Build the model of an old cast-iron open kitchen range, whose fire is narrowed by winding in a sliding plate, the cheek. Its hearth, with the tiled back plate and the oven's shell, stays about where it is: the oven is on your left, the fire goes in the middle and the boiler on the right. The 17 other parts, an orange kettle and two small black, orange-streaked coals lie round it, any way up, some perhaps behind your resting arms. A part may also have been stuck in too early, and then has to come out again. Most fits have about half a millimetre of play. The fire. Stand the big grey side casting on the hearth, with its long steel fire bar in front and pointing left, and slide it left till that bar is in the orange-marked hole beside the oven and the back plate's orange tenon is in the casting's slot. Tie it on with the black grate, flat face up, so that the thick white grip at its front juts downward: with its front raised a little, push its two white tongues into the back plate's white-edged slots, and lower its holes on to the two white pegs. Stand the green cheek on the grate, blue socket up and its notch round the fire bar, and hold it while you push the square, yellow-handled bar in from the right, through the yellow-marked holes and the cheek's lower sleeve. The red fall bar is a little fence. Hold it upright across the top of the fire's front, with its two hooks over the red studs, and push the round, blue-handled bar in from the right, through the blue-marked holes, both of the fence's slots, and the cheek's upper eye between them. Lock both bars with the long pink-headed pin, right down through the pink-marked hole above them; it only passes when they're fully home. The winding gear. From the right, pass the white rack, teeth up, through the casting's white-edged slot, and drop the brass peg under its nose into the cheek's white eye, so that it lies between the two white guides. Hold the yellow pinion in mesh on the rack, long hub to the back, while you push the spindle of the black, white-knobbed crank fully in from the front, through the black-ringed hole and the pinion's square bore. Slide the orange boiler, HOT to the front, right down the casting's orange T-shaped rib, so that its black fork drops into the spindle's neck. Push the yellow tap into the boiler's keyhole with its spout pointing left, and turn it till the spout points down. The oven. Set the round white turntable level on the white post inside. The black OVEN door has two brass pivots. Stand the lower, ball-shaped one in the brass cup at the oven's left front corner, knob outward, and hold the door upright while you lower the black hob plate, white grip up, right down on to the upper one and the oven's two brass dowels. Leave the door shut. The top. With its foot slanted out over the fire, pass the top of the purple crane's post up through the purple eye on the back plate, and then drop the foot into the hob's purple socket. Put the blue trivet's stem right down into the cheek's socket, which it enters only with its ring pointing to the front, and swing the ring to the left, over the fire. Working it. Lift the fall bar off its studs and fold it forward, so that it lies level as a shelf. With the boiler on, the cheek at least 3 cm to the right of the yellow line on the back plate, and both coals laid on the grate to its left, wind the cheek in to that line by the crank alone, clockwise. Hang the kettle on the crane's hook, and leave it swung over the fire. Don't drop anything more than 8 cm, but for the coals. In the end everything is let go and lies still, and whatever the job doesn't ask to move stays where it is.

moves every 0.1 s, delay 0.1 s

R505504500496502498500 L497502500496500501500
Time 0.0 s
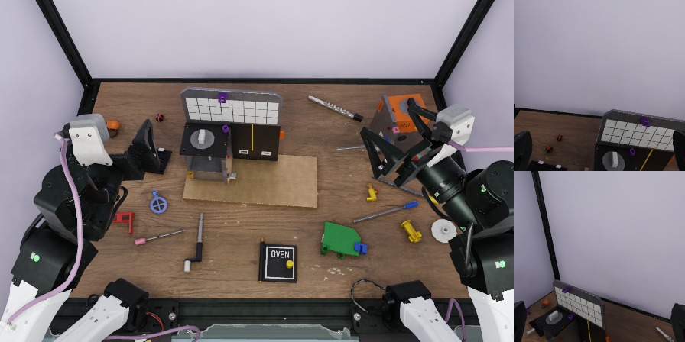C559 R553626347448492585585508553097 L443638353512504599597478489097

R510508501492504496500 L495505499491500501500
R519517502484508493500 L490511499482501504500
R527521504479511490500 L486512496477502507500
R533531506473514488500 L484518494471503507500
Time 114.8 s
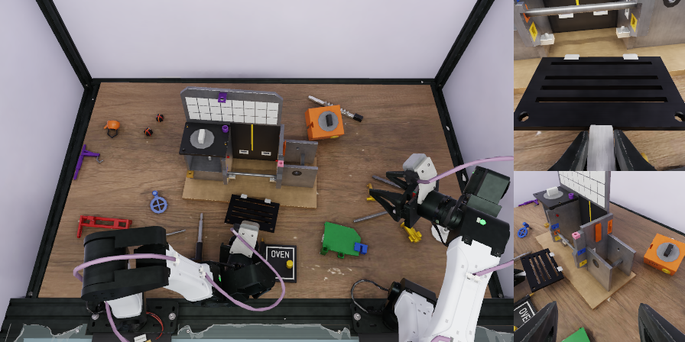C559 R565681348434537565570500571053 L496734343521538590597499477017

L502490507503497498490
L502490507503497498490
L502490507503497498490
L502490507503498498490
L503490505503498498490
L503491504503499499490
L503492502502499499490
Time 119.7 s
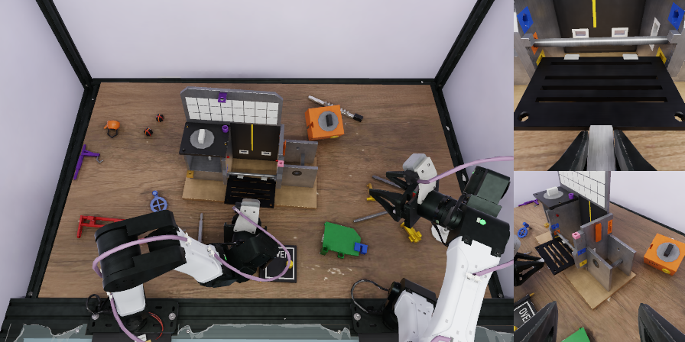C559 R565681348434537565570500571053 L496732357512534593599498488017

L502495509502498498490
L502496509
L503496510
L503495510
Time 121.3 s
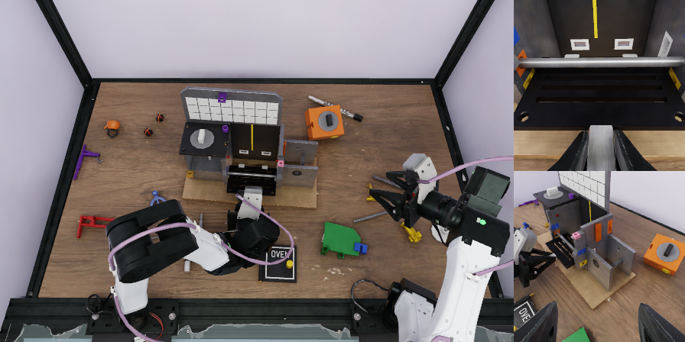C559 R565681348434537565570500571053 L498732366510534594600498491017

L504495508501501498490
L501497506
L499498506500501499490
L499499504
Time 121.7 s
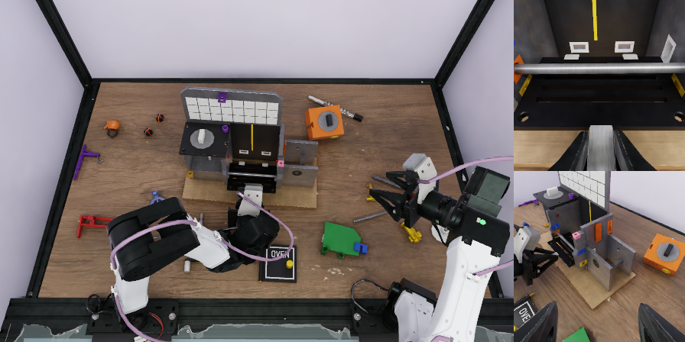C559 R565681348434537565570500571053 L498732367510534594600498490017

L499499503
L499499502
L499499502
L499499501
L499498501
L499498501
L499498501
L499498501
L499499501
L499498501
L499498501
hold
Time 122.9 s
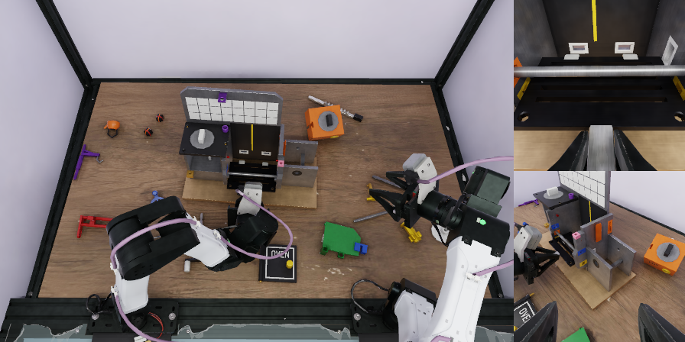C559 R565681348434537565570500571053 L498732368510534593599498490017

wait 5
L500499503499500500490
L500500506498500500490
L501500509496500500490
L501500511496500500490
L502499512495499501490
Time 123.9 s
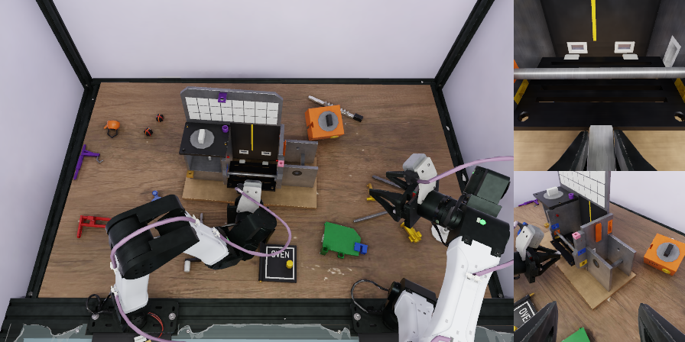C559 R565681348434537565570500571053 L498732370512536593599497489017

L502499512495499501490
L502499509496499501490
L502499508496499501490
L502500508495499501490
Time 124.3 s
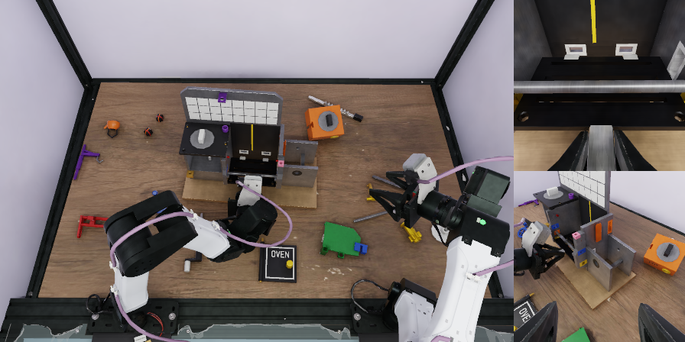C559 R565681348434537565570500571053 L498733373511539591599497489017

L502499508496499501490
L502499509495499500490
L502500509495499500490
L502499508496499500490
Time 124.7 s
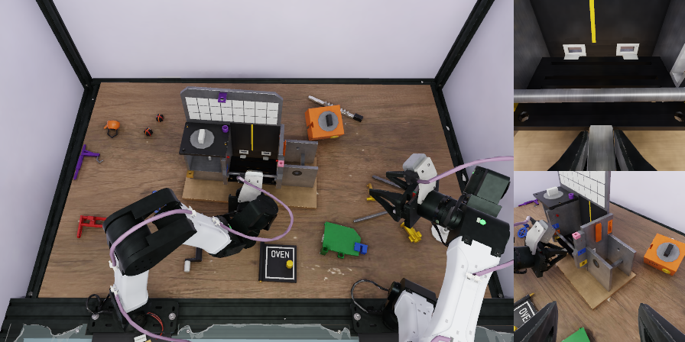C559 R565681348434537565570500571053 L498733375511542590599498489017

L502499505497499500490
L502499503
L502499502
L502499502
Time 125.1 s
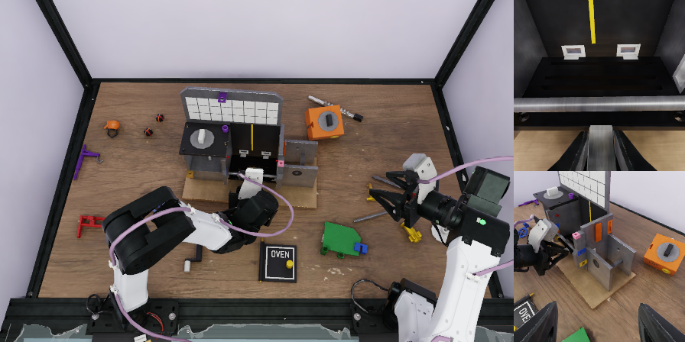C559 R565681348434537565570500571053 L498733376511544589599498489017

L502499502
L502499502
L502499502
L501499501
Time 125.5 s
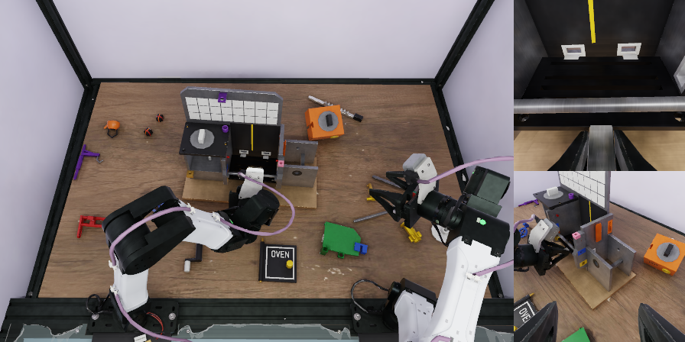C559 R565681348434537565570500571053 L498733376510545589599499489017

hold
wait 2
L501499502
L502499504500501501490
L502498506
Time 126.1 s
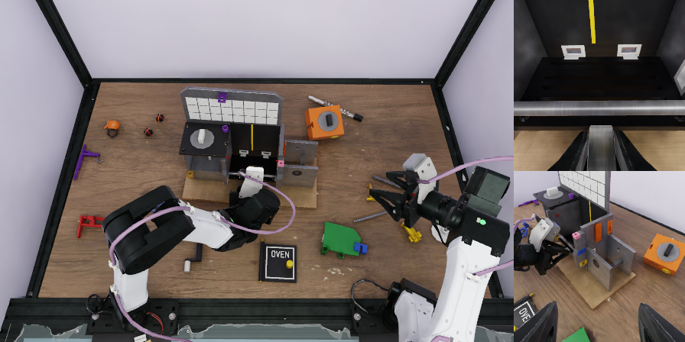C559 R565681348434537565570500571053 L498733377510545589599498490017

L502498507
L502499507
L502500506499501502490
L502501507
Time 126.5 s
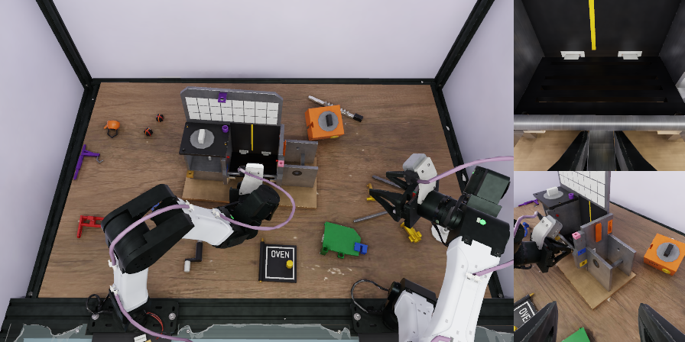C559 R565681348434537565570500571053 L499732378510546588599497490017

L502500508
L502500508
L501500508500500501490
L501500507
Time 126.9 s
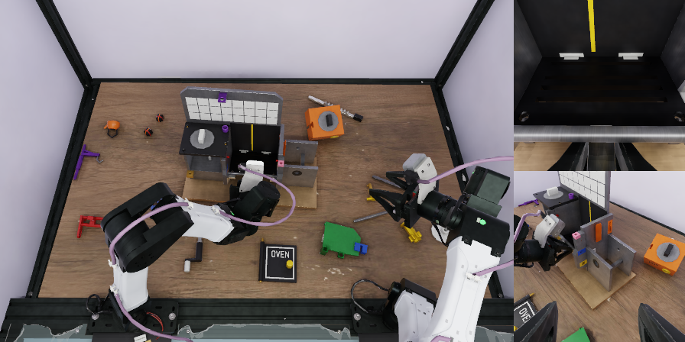C559 R565681348434537565570500571053 L499732380510547588599497490017

L501500507
L500500500500500500490
hold
hold
hold
hold
L500501500502500501490
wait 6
L500503500503500500490
L500504500505500500490
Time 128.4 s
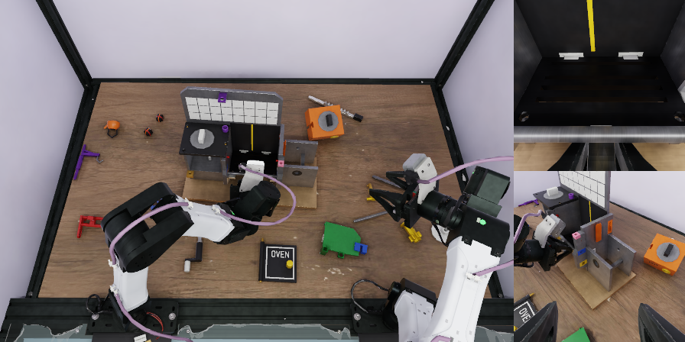C559 R565681348434537565570500571053 L499732380510547587599497490017

L500506500506500500490
L500506500507500500490
L500506500507500500490
L500506500507500500490
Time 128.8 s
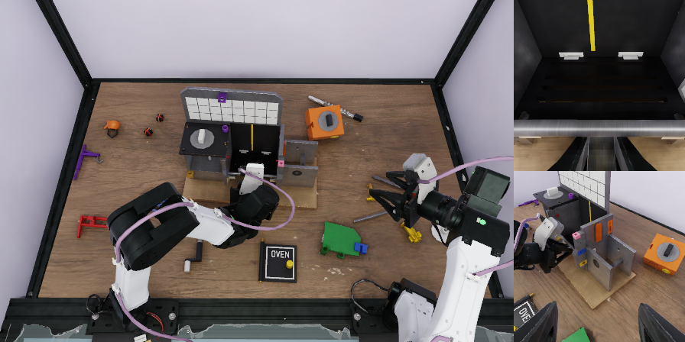C559 R565681348434537565570500571053 L499733379510543590599497490017

L500506500507500500490
L500506500506500501490
L500504500505501501490
L499503500
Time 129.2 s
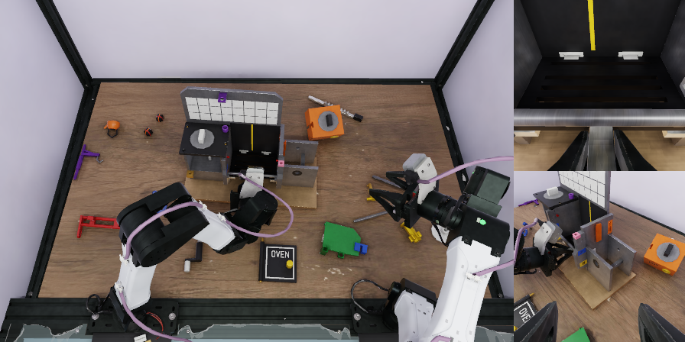C559 R565681348434537565570500571053 L499735379510537592600498490017

L500503500
L500502499
L500502499
L500502500
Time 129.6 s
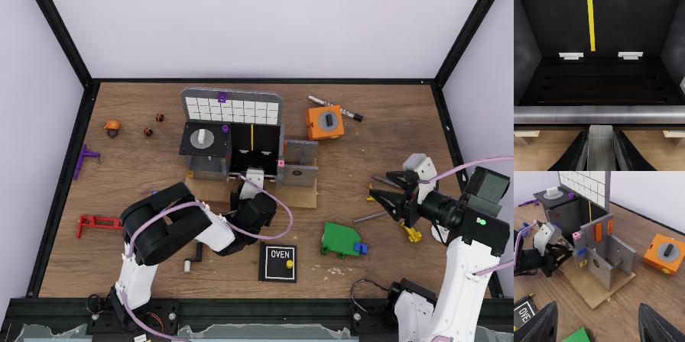C559 R565681348434537565570500571053 L499735379510536593599498490017

L500502499
L500502499
L497510496498501502490
L495516494496501504490
L494518493496502504490
L493522492495502506490
L491526490493502507490
L491528489492502507490
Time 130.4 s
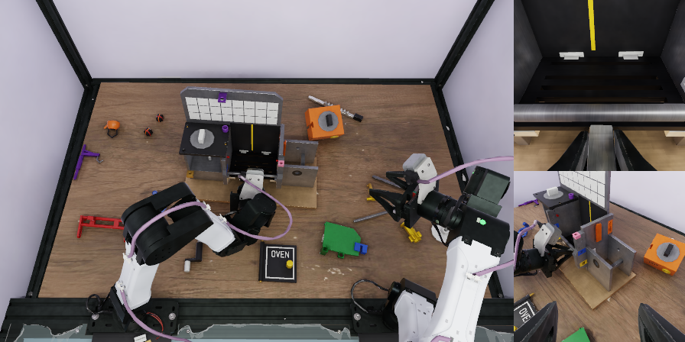C559 R565681348434537565570500571053 L499735379510535593599498490017

L490530488491503508490
L489532488491503508490
L488534486490503509490
L488536485489503510490
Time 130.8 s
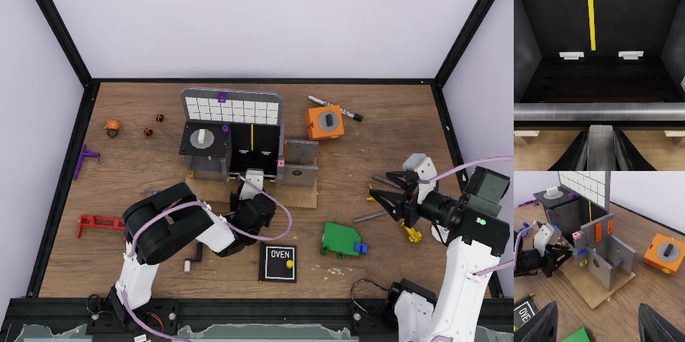C559 R565681348434537565570500571053 L499735379510534593599498490017

L487538485488503511490
L487538485488503511490
L487538485488503511490
L487538485488503512490
L487538485488503512490
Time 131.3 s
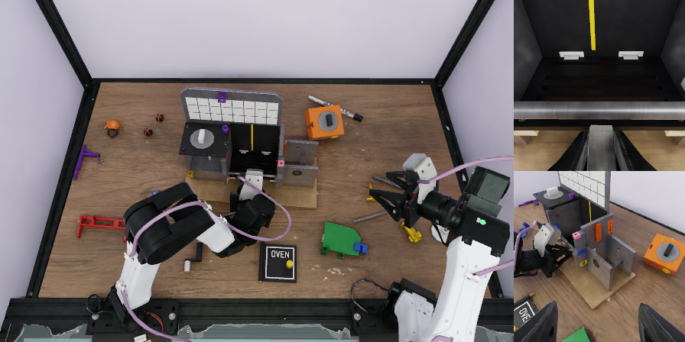C559 R565681348434537565570500571053 L499736379511534593599497490017

L487538485488503512490
L487538485488503512490
L486538485488503512490
L487538485488503512490
L487537485488503512490
L487537485488503512490
R496508497497497494487 L488529489491502509490
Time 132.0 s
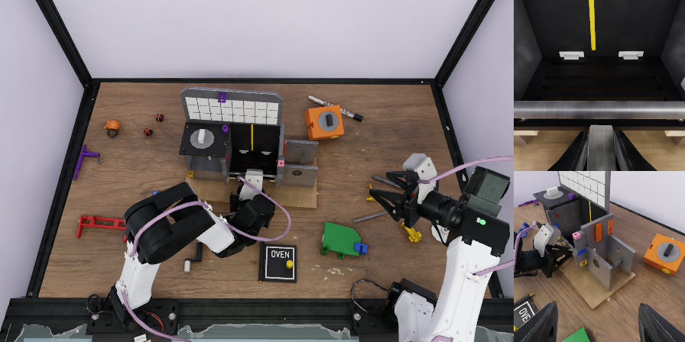C559 R565681348434537565570500571053 L499736379511534593599497490017

R492516494494495488487 L490520493493501507490
R487529489488491479491 L490520493493501507536
R483539484484489472500 L491520493493501507536
R485543483482489467500 L490513489494500506531
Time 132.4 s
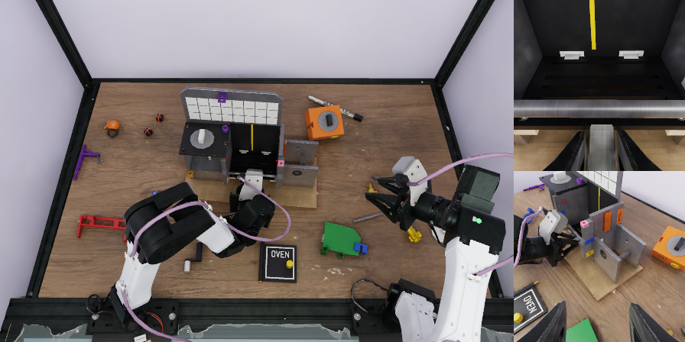C559 R561685345433546558565498576040 L498736379510535593599498490035

R489545484482491464500 L492502486497499504500
R493544486483493463500 L492489465498500503500
R496543488483494463500 L492475447
R497542489484495462500 L491464452495506503500
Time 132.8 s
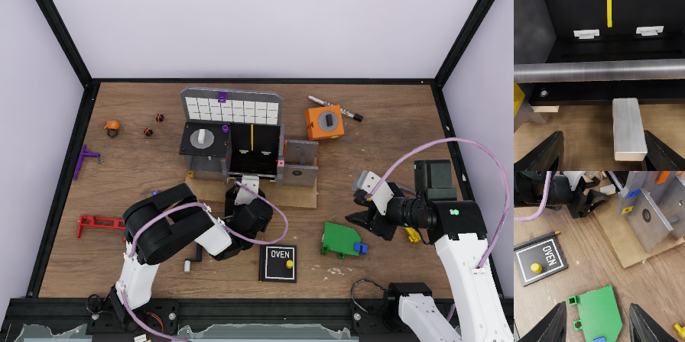C559 R552698339442574535546495588040 L494739375507538592600503491051

R498540490486495461500 L486462470490509505500
R497539490487495461500 L475467487485510509500
R497538491488494461500 L472475491480512513500
R500540495492497468500 L473484485477517517500
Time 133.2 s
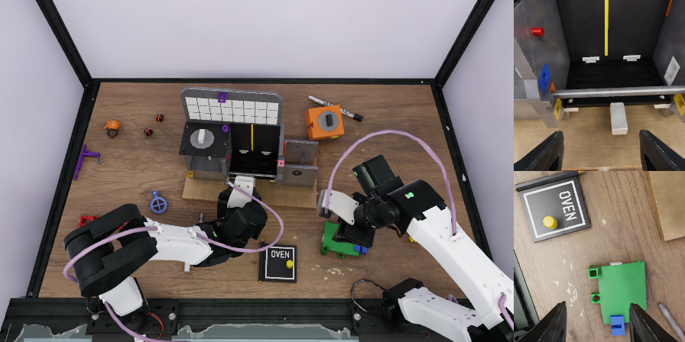C559 R546713333468594512530499595040 L491722367513540591599499486051

R502542499496499475500 L475485481476519518500
R506536503501502484500 L474484478475521518500
R506531505504502491500 L473484475474522518500
R503519507504503495500 L471482472474523517500
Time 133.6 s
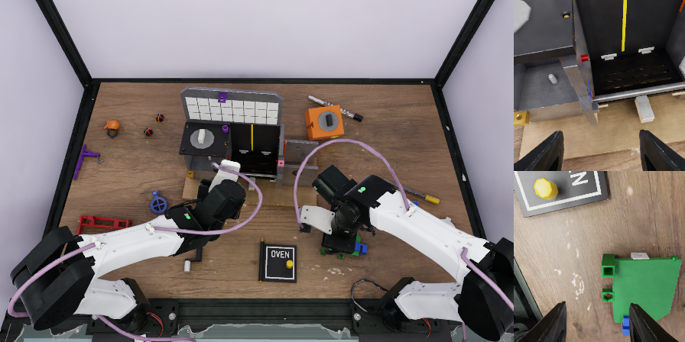C559 R545726330490599500526502597040 L482713366517556581597507475051

R500509509504502498500 L469480469473523516500
R499503508504502498500 L463476464474525513500
R501502506503501498500 L458472460475527510500
R503502503502501497500 L455475456481528503500
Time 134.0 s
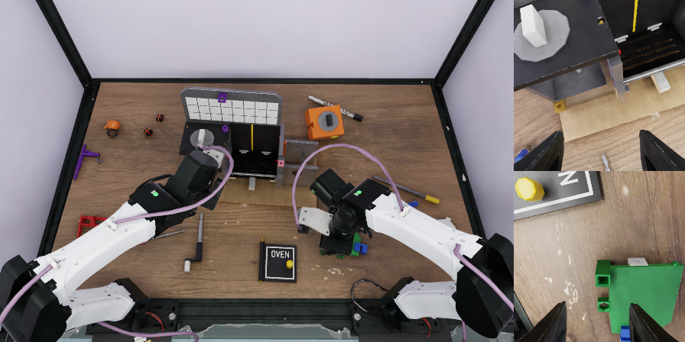C559 R544729331490599502527500596040 L470703364519572567591512461051

R504502502502501497500 L458480453486528496500
R504503502501501496500 L468489454493528490500
R504502502501501496500 L479492457498528485500
R505502502501501496500 L491492463503528483500
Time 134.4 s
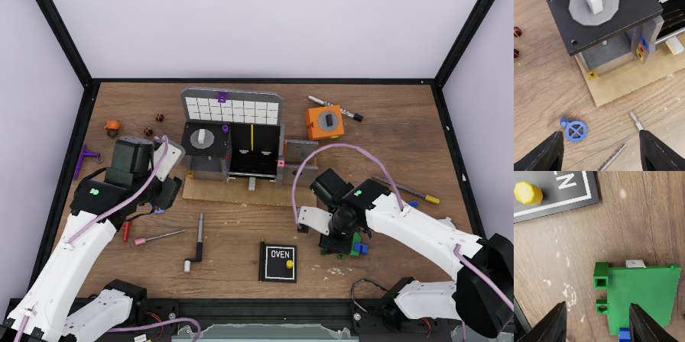C559 R544729332489599503527500596040 L451694357527576559587507451051

R505502502501501496500 L497495465505527481500
R504502502502501496500 L503489470508527481500
R504502502502501496500 L505482474511526480500
R504502502502501496500 L508476477514524479500
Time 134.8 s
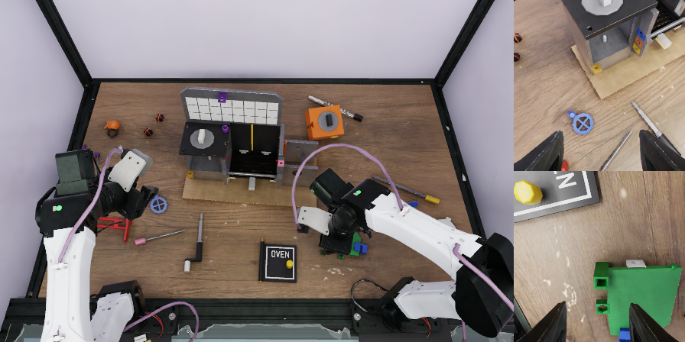C559 R544729332489599503527500596040 L440692352542568560582500443051

R505502501501501496500 L508471479516521478500
R505502501501501496500 L510467484518517479500
R504502501501501497500 L511464487519514481500
R504502500501501497500 L515466489518512484500
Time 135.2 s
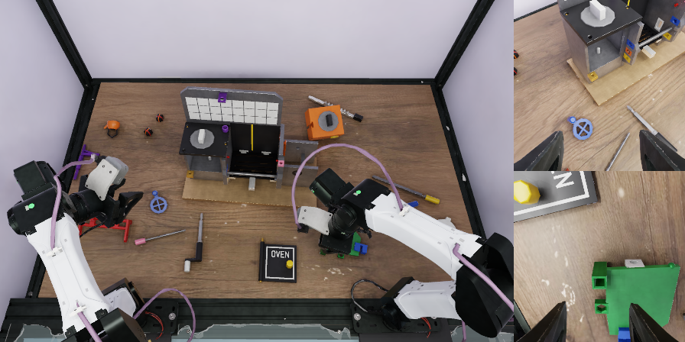C559 R544729332490599503527500596040 L434689349555556561576495436051

R504502500501500497500 L515467491516509486500
R504502500501500497500 L514472494514507489500
R503502500501500497500 L512478497512506491500
R503502500 L512480498509505492500
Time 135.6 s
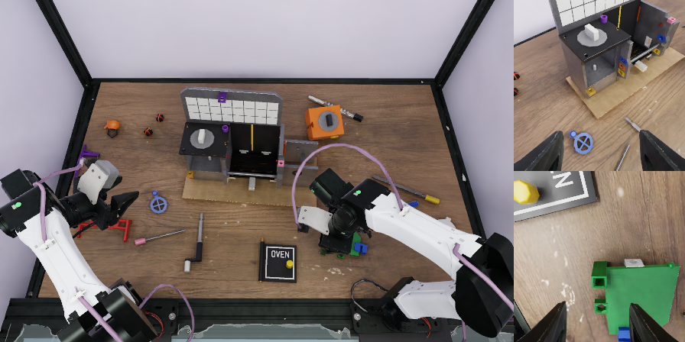C559 R544729332490599503527499596040 L433686347561547564573498431051

R503502500 L512482497507505492500
R503502500 L512483497506504492500
R503502500 L512483496505504491500
R503501500 L512483496505503491500
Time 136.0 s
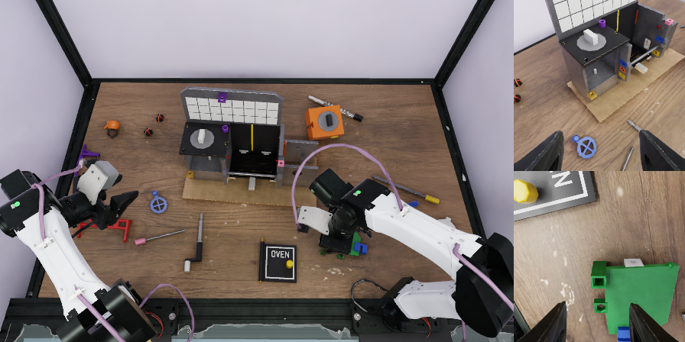C559 R544729332490599504527499596040 L433685348562545564571501430051

R503501500 L512483496504503491500
R502501499 L512483496504503491500
R502501499 L512483496504502491500
R501501499 L512483497504502491500
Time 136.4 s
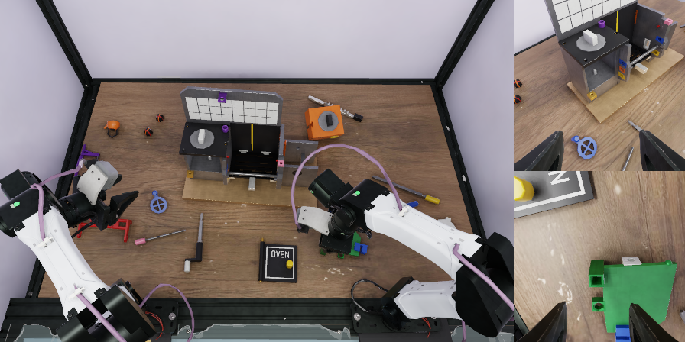C559 R545729332492600505527498596040 L433685348563545564571501429051

R501501499 L512483497504502491500
R501501499 L512483497504502491500
R501501499 L512483497504502491500
R501501499 L512483497504502491500
L512483497504502491500
L512483497504502491500
L511484497504502492500
L509486497503502493500
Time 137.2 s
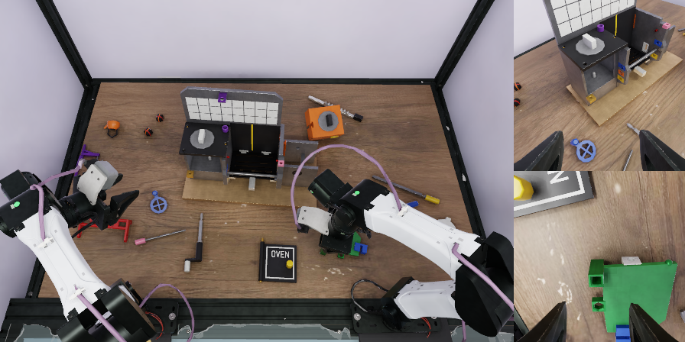C559 R545729332492600505527498596040 L434684347564543564571501429051

L506490498502501494500
L505493498501501495500
L504495499501501496500
L504495499501501497500
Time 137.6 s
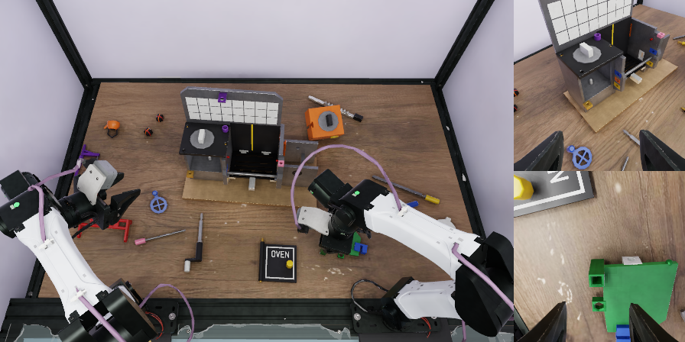C559 R545729332492600505527498596040 L435682347565540564570499429051

L503496499501501497500
L503496499501501497500
L503496499501501497500
L503496500501501497500
R500505499 L503496500501501497500
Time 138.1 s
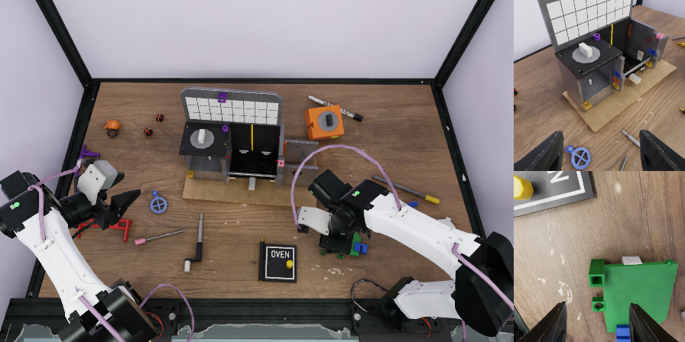C559 R545729332492600505527498596040 L436682347566540564570499429051

R500510499500498500500 L502496500
R499516499 L502497500
R496518502501497501500 L502497500
R494517504502496502500 L502497500
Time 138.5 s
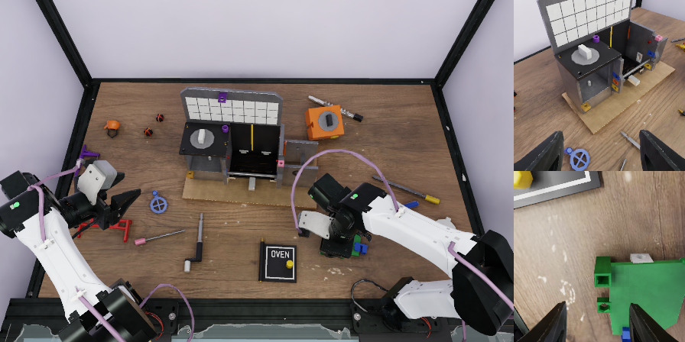C559 R546733331494600502527499596040 L436682347566539564570498429051

R493512506503497503500 L502497500
R493509507503497503500 L502497500
R492507507503497503500 L501497500
R493508506503497503500 L501497500
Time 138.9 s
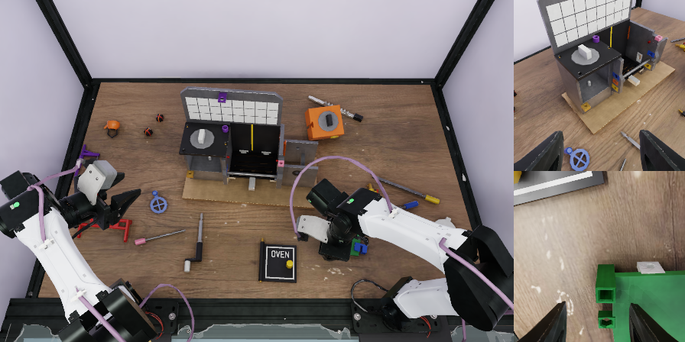C559 R546737331494600502526499596040 L436682347566539564570498429051

R494508505502497503500 L501497500
R494507505502498503500 L502498500
R494507506502498502500 L501498500
R494505505502498502500 L501498500
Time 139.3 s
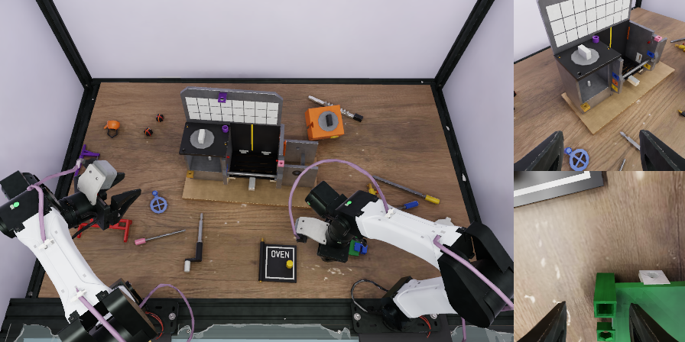C559 R545740331494600503526499597040 L436681347566539564570498429051

R495502505502498502500 L501498500
R495500504502498502500 L501498500
R496499504502498502500 L501498501
R496499504502498502500 L501498501
